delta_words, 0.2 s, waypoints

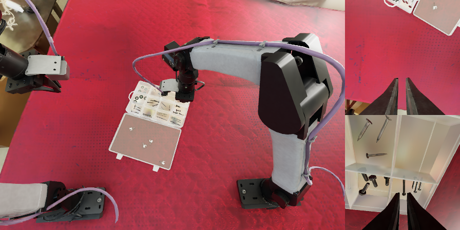R 59 531 301, 1 100 0, 12 0 99, 10. L -327 363 240, 20 97 10, 18 6 -98, 10. Camera 562, 2 92 40, 100 -2 0

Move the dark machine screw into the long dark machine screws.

R left 3 down 13 away 2 tipaway 0 open 1 L right 0 tipleft 1 close 1
